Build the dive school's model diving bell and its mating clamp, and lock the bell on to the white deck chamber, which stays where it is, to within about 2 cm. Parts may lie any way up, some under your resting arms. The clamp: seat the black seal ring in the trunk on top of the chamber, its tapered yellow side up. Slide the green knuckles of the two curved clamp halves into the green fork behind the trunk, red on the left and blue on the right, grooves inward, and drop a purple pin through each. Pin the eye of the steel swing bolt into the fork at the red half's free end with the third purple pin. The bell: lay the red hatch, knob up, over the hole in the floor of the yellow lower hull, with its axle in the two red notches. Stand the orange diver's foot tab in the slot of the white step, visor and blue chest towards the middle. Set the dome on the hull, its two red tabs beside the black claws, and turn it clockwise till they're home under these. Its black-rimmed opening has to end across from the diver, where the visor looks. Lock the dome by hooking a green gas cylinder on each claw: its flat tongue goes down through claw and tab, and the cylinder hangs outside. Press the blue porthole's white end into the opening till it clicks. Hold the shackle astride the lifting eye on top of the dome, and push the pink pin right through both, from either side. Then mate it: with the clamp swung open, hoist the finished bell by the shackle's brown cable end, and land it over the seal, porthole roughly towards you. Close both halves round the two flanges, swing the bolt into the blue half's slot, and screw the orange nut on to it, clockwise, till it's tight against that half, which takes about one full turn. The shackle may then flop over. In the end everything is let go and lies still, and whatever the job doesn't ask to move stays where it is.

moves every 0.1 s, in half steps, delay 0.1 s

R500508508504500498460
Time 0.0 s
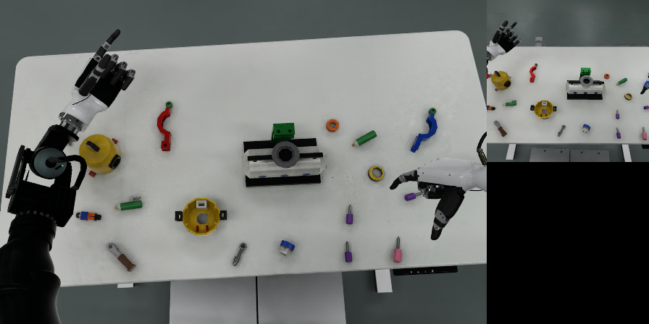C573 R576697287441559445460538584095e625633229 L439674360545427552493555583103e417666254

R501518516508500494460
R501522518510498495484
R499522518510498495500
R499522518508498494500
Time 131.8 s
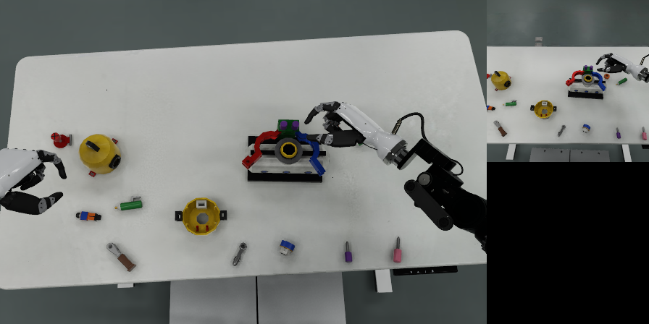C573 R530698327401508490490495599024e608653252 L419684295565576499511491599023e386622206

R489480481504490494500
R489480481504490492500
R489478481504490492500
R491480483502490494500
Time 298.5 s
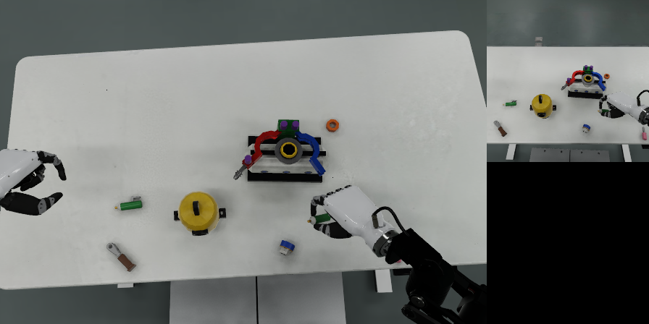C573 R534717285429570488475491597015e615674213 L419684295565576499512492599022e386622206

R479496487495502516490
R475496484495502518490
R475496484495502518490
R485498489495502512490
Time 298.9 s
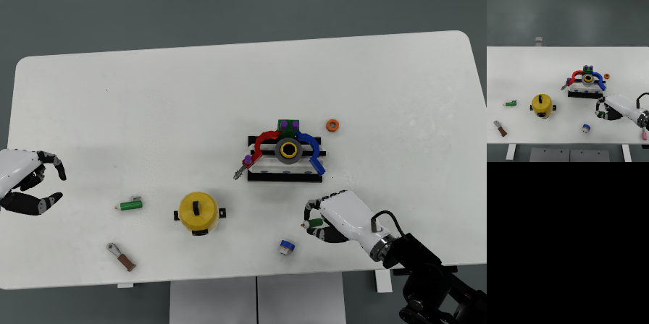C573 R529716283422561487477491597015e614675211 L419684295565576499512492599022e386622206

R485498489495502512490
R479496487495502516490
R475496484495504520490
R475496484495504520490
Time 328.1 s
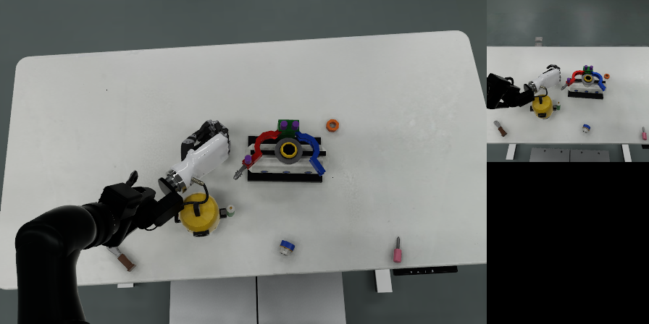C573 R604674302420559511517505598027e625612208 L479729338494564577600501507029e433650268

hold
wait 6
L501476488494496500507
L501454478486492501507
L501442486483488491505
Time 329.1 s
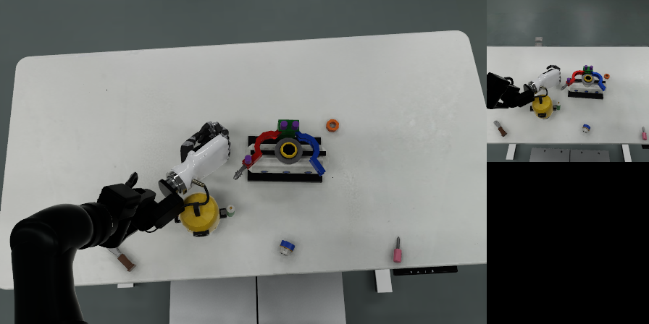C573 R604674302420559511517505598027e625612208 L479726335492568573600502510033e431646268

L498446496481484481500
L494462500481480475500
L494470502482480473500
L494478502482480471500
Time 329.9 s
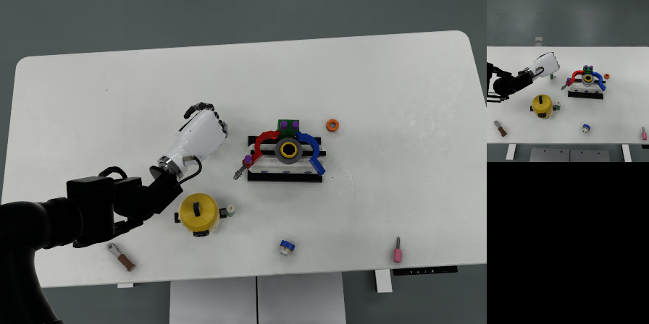C573 R604674302420559511517505598027e625612208 L477715335504586551588473540033e421638266

L492498500480480471500
L494500500480480473500
L494500500482480473500
L494500500482480471500
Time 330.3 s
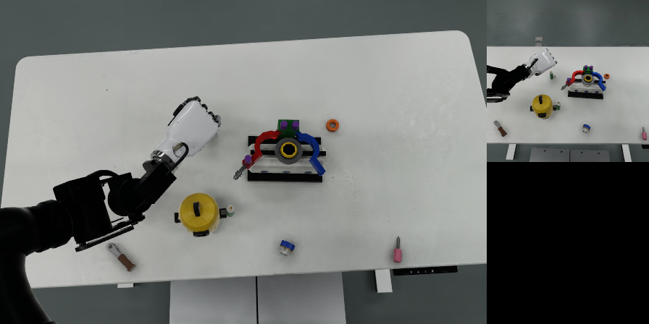C573 R604674302420559511517505598027e625612208 L476714336516591539574463556033e417640264

L494502500480482471500
L494502500480482473500
L492500502482480473500
L494500502482480473500
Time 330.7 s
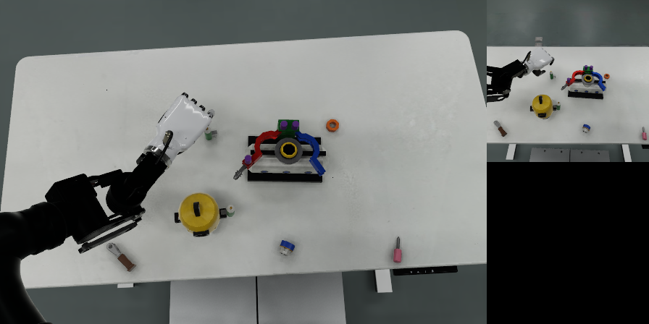C573 R604674302420559511517505598027e625612208 L476714336530591530557458571033e414642262

L494502502482480473500
L494502500482480473500
L492502500480480471500
L492502500480480471500
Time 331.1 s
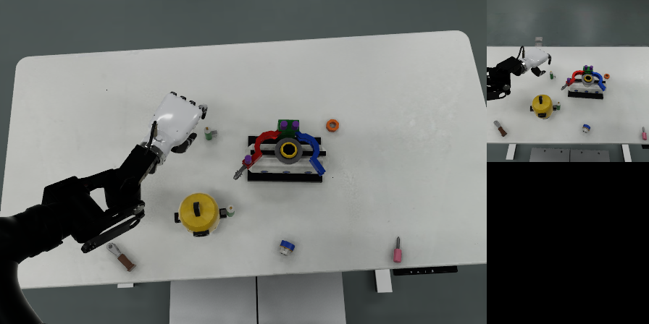C573 R604674302420559511517505598027e625612208 L475714336545587523537459583033e412644260

L492502500482480473500
L494504500482480473500
L494504500480480473500
L494508500480480473500
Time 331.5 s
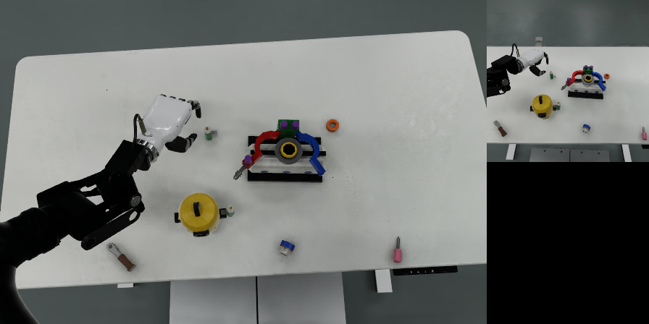C573 R604674302420559511517505598027e625612208 L474714336557580519519465592033e410647258

L494510500482482473500
L492516500480482473500
L492518500480480473500
L494522500482480473500
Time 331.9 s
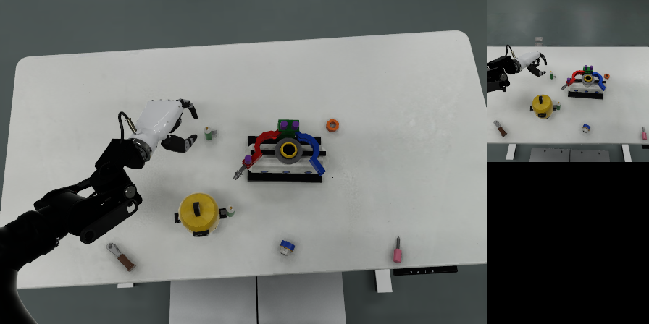C573 R604674302420559511517505598027e625612208 L472716336569570517500476597033e409650257

L498524498483484475500
L500520498487488483500
L502516498491492487500
L504514498491492487500
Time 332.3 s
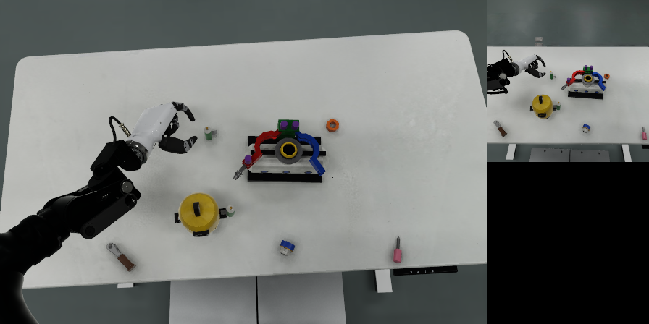C573 R604674302420559511517505598028e625612208 L472720337578560519486488598034e410655255

L502518498491492487500
L502516498491492487500
L502514498493494490500
L504506500496498494500
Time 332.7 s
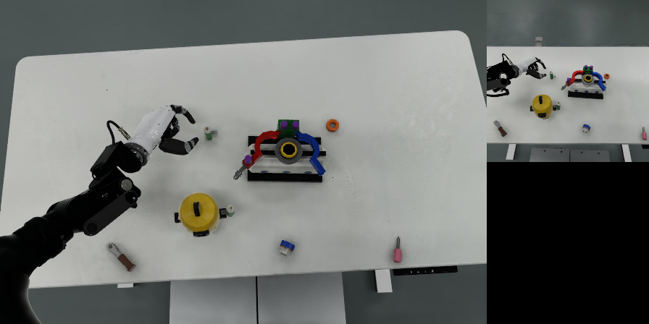C573 R604674302420559511517505598028e625612208 L472723337581555520480494598034e410657255

L502502498
L502500498
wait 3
L512510503498498496500
L520518507496496494500
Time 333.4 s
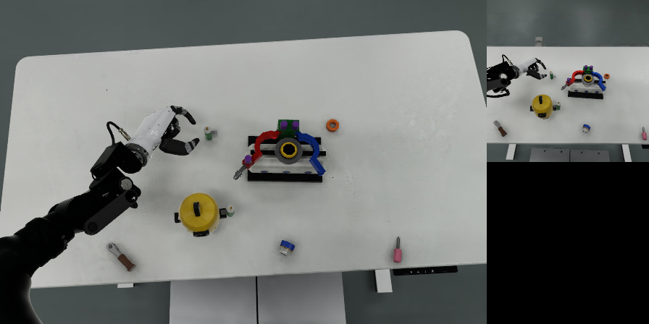C573 R604674302420559511517505598028e625612208 L472724337582553520478496598034e411658255

L524520505496496496500
L520514505496498496500
L514512505
L512510505
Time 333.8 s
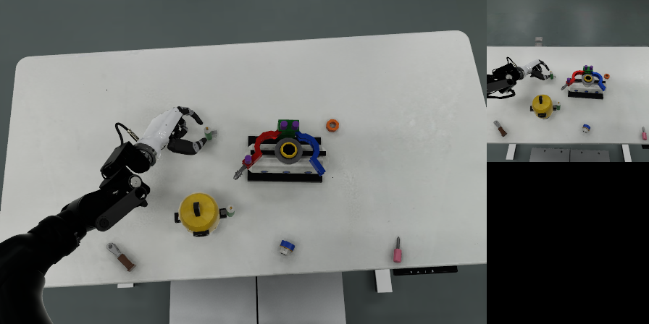C573 R604674302420559511517505598028e625612208 L476727338583551521477499597034e415661256

L514510503498500498500
L514508503
L514508503
L508506500
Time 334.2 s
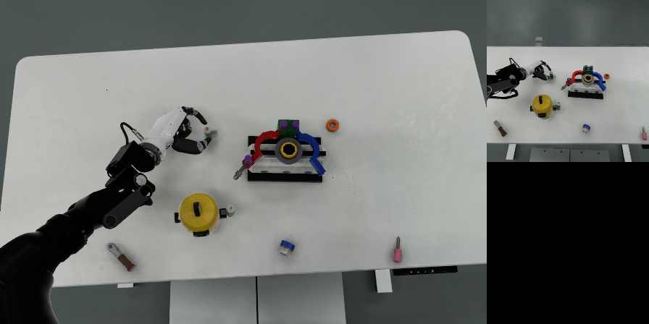C573 R604674302420559511517505598028e625612208 L478728339584551520476500597034e417662257

L504502500
hold
hold
hold
L500500502500498500464
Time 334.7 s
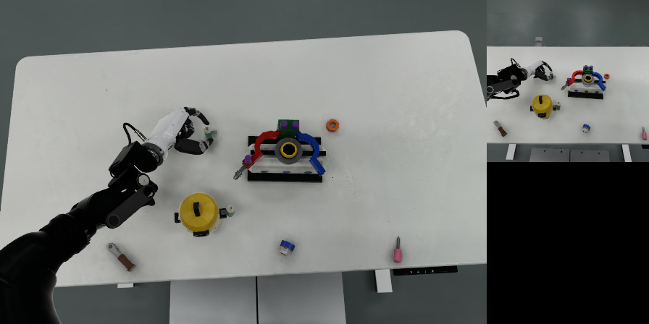C573 R604674302420559511517505598028e625612208 L479729339584551520477500597034e418663257

L500500500500498500464
L500500500500500500490
L500500500500500500490
L498500500500500500490
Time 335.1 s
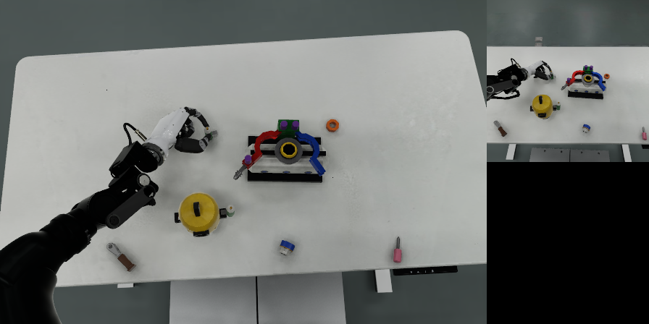C573 R604674302420559511517505598028e625612208 L479729339584551520476500597015e417663257

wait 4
L500486500
L500472500
L500454504
L498444506
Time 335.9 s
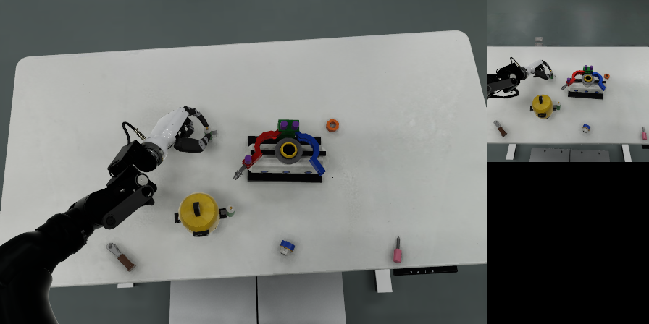C573 R604674302420559511517505598028e625612208 L479725338584551520476501597015e416661257

L498462506
L498484504
hold
hold
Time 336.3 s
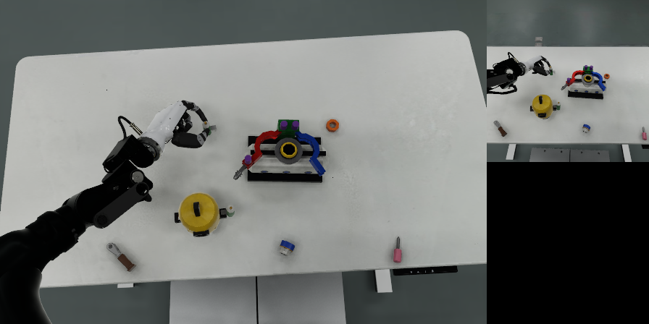C573 R604674302420559511517505598028e625612208 L479720338584550520476500597015e413658256

hold
L473494488
L447492475
L428494468500502500490
L453500477
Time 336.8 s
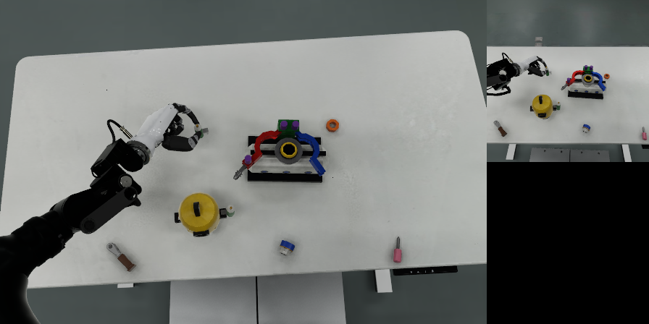C573 R604674302420559511517505598028e625612208 L473718335584550520477500597015e409656254

L456498471
L454494457
L437494452500502502490
L458498469
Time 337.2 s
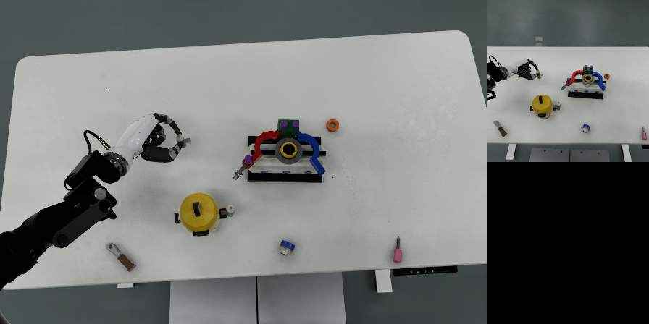C573 R604674302420559511517505598028e625612208 L462717327585550519479500598015e400652247

L470496462
L475490442500504500490
L466490432500506502490
L472496458
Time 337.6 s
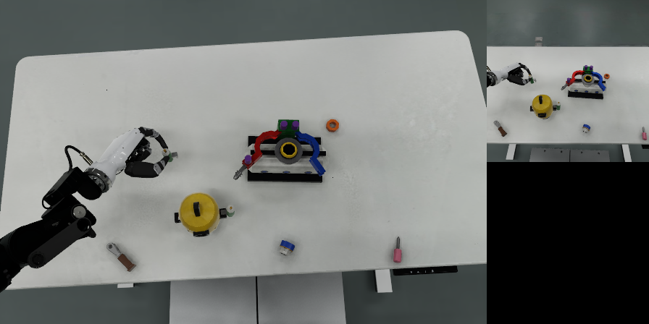C573 R604674302420559511517505598028e625612208 L457714318585550516481499598015e394648239

L477494457
L480488441498504500490
L474488428
L481494457
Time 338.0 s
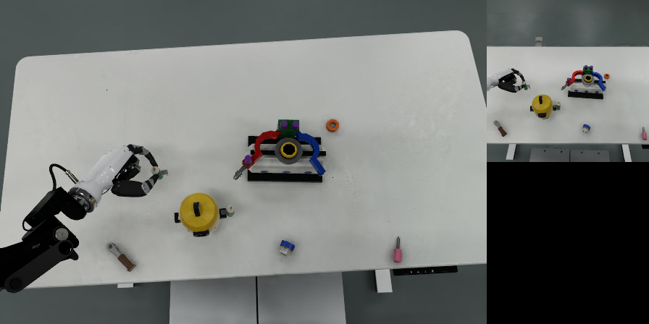C573 R604674302420559511517505598028e625612208 L453712307585550514483500599015e389643232

L495494454500502502490
L510488438502506500490
L512488431
L505494458
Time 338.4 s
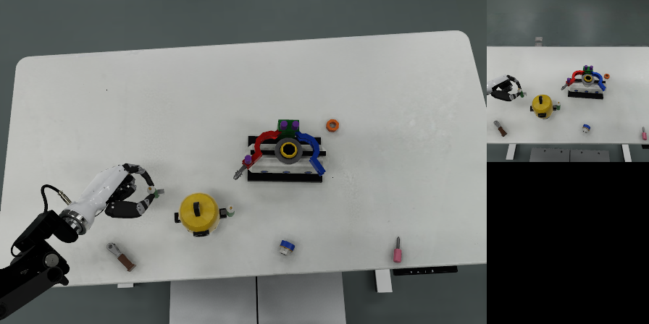C573 R604674302420559511517505598028e625612208 L454710298586550513486499599015e387639227

L514500469498502502490
L524502471
L530502472
L525502477
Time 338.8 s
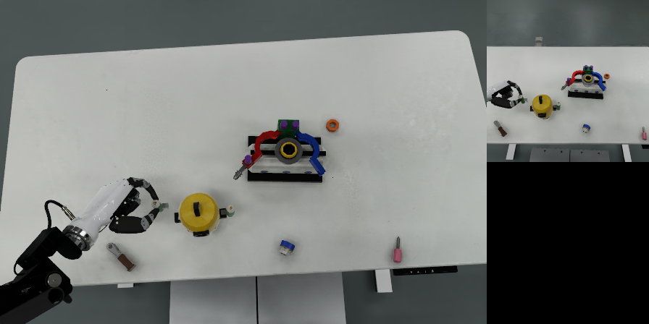C573 R604674302420559511517505598028e625612208 L458709291585551512486499599015e386638224

L521502479
L511502487
L506508492
L504514496
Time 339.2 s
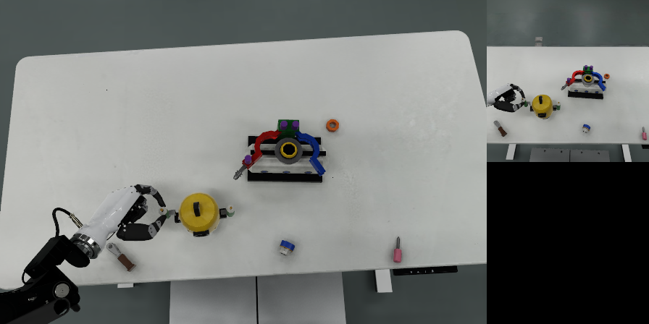C573 R604674302420559511517505598028e625612208 L460709289585551512487499599015e386638225

L504518496
L502518496500502500490
L504518496
L502514496
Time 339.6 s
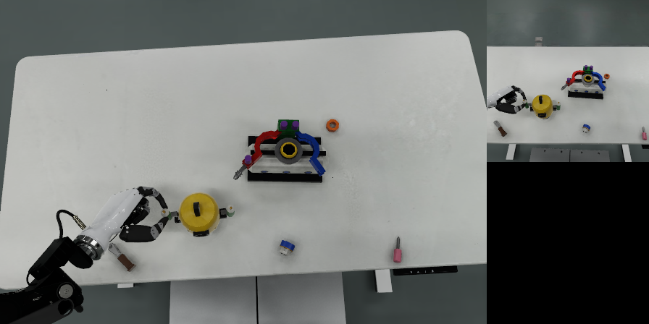C573 R604674302420559511517505598028e625612208 L461712288585551512487499599015e387640226

L502508496
L500504498
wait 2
L500504498
L500504498
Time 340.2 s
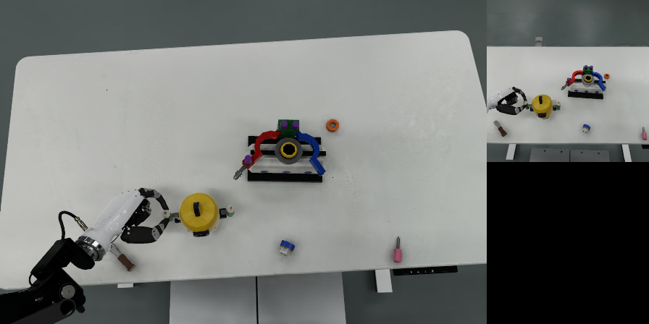C573 R604674302420559511517505598028e625612208 L461713288585551511487499599015e387641226

L500508498
L500512500
L500514500
L500514500
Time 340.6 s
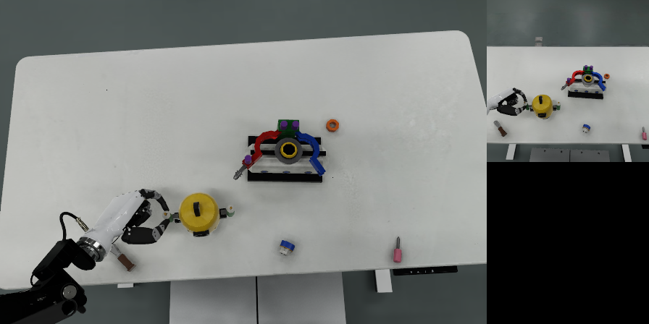C573 R604674302420559511517505598028e625612208 L461715288585551511487499599015e387642227

L500508500
hold
hold
hold
